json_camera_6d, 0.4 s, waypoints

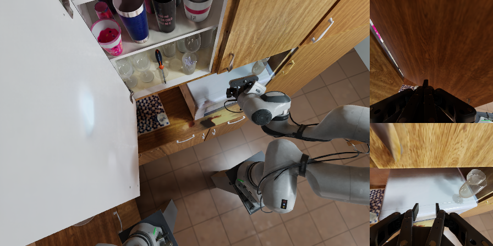R 261 -189 1080, -7 -49 87, 97 -22 -5, 44. L -294 76 645, 65 -27 71, 55 81 -20, 0. Camera 1497, 0 -25 -97
{"right": {"position": [0.261, -0.189, 1.080], "rotation": [-0.222, -0.844, -0.488, 0.973, -0.225, -0.053], "gripper": 0.044}, "left": {"position": [-0.294, 0.076, 0.645], "rotation": [0.516, -0.525, -0.677, 0.554, 0.807, -0.205], "gripper": 0.000}}

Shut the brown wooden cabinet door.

{"right": {"position": [0.290, -0.195, 1.088], "rotation": [-0.226, -0.842, -0.489, 0.972, -0.230, -0.054], "gripper": 0.044}, "left": {"position": [-0.232, 0.069, 0.645], "rotation": [0.515, -0.522, -0.680, 0.549, 0.810, -0.206], "gripper": 0.000}}
